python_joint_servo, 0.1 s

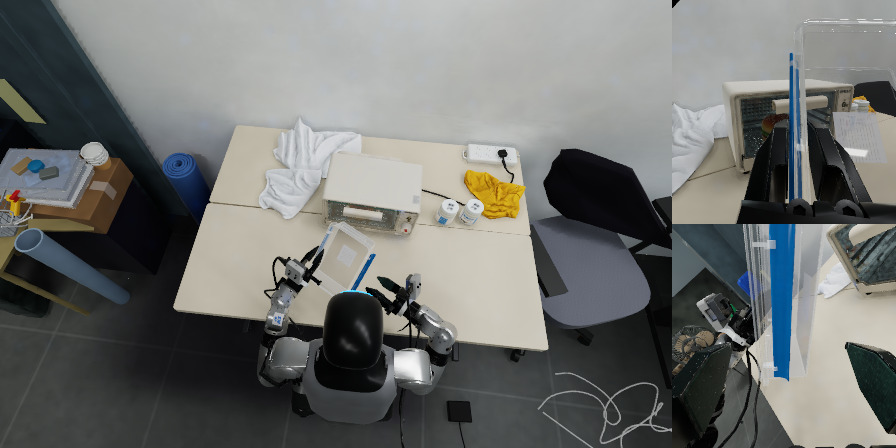R joints -10 -14 -34 -42 95 78 4, 219 -56 162, 53 85 -1, 63 -40 -66, 80. L joints -4 21 10 -39 -29 20 -19, 299 106 173, 83 -51 21, -53 -85 1, 12. Camera -127 34 1131, 47 3 -88, 9 -100 2
right.servo_j([-0.183, -0.243, -0.596, -0.734, 1.650, 1.366, 0.078])
right.gripper.move(0.080)
left.servo_j([-0.065, 0.364, 0.179, -0.681, -0.513, 0.350, -0.336])
left.gripper.move(0.012)

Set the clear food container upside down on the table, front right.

right.servo_j([-0.236, -0.214, -0.530, -0.727, 1.654, 1.344, -0.019])
right.gripper.move(0.081)
left.gripper.move(0.000)
